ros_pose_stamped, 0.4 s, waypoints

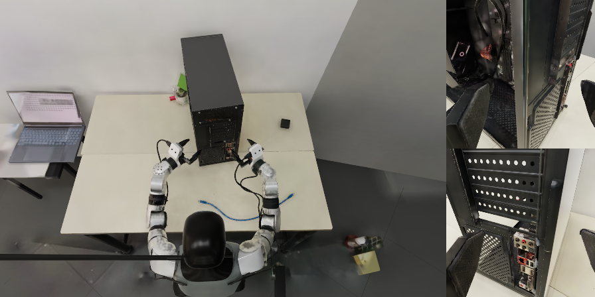R 444 -138 230, 82 56 -9, 56 -83 -1, 82. L 447 60 233, 71 -70 -8, -70 -71 1, 72. Camera -112 -33 1160, 51 -3 -86, -3 -100 2
right_pose: {position: {x: 0.4439, y: -0.1378, z: 0.2301}, orientation: {x: -0.705, y: -0.213, z: -0.646, w: 0.201}}
right_gripper: {position: 0.0816}
left_pose: {position: {x: 0.4473, y: 0.0600, z: 0.2326}, orientation: {x: 0.681, y: -0.275, z: 0.626, w: 0.263}}
left_gripper: {position: 0.0718}

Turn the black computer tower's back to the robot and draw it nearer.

right_pose: {position: {x: 0.4473, y: -0.1360, z: 0.2366}, orientation: {x: -0.703, y: -0.215, z: -0.647, w: 0.200}}
left_pose: {position: {x: 0.4507, y: 0.0550, z: 0.2348}, orientation: {x: 0.678, y: -0.277, z: 0.628, w: 0.263}}
left_gripper: {position: 0.0714}
